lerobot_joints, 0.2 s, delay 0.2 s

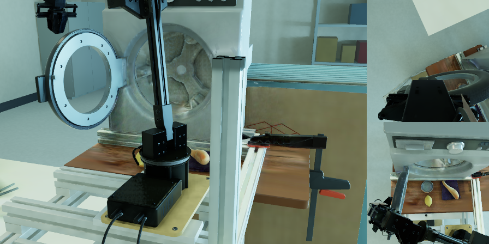R joints 67 6 -29 0 96 0, 135 329 347, 11 28 -96, 92 -39 -1, 0. Camera -623 -256 392, 90 32 -29, 33 -94 0
{"j1.pos": 66.9, "j2.pos": 6.4, "j3.pos": -28.6, "j4.pos": 0.1, "j5.pos": 95.5, "j6.pos": -0.5, "grip.pos": 0}

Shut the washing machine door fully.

{"j1.pos": 67.1, "j2.pos": 6.7, "j3.pos": -26.2, "j4.pos": 0.0, "j5.pos": 93.7, "j6.pos": -0.6, "grip.pos": 0}
